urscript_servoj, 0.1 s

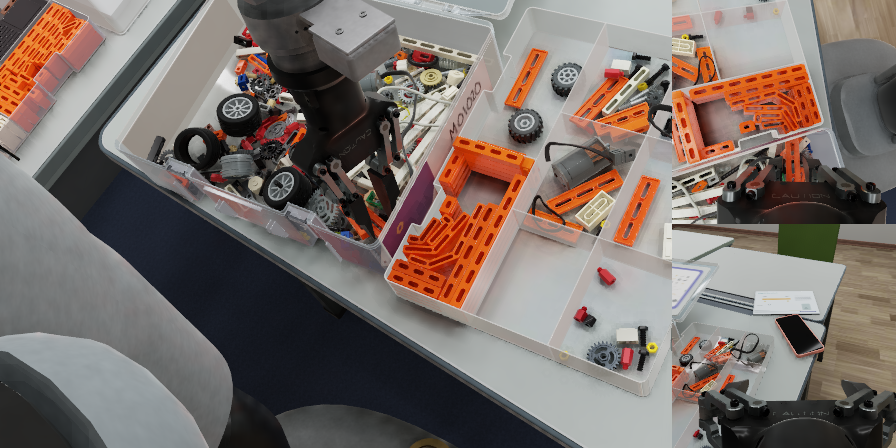R joints -107 80 74 136 12 -34 -46, 301 -333 183, 79 19 -58, 26 -97 3, 101. L joints 139 75 -73 -105 -69 32 24, 276 11 37, -25 -13 -96, -94 25 21, 23. Camera 67 -355 715, 24 50 -84, 50 -80 -33
servoj([-1.8698, 1.3951, 1.2880, 2.3689, 0.2137, -0.5870, -0.7976]) # right
rq_move(0) # right
servoj([2.4316, 1.3074, -1.2683, -1.8256, -1.2033, 0.5603, 0.4181]) # left
rq_move(196) # left

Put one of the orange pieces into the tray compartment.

servoj([2.4336, 1.3272, -1.2452, -1.8174, -1.2215, 0.5370, 0.4010]) # left
rq_move(255) # left
